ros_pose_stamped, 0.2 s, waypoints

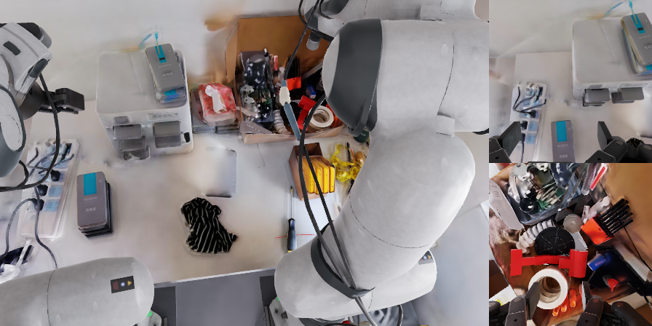R 560 -345 178, 6 14 -99, 90 -44 -1, 53. L 345 278 377, 45 -1 -89, -1 -100 1, 89. Camera -91 5 934, 47 -11 -88, -12 -99 7
right_pose: {position: {x: 0.5596, y: -0.3450, z: 0.1776}, orientation: {x: -0.846, y: -0.528, z: -0.063, w: 0.042}}
right_gripper: {position: 0.0525}
left_pose: {position: {x: 0.3451, y: 0.2777, z: 0.3770}, orientation: {x: 0.973, y: -0.003, z: 0.232, w: 0.006}}
left_gripper: {position: 0.0889}

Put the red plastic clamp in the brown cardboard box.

right_pose: {position: {x: 0.5455, y: -0.3451, z: 0.1826}, orientation: {x: -0.853, y: -0.517, z: -0.058, w: 0.035}}
right_gripper: {position: 0.0517}
